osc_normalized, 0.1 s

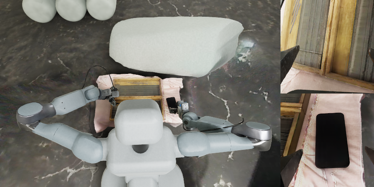R 392 -285 327, 66 9 -74, 13 -99 0, 94. L 465 158 396, 34 -47 -81, -93 -8 -35, 101. Camera -169 -9 1533, 50 0 -87, -3 -100 -2

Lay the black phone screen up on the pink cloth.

done
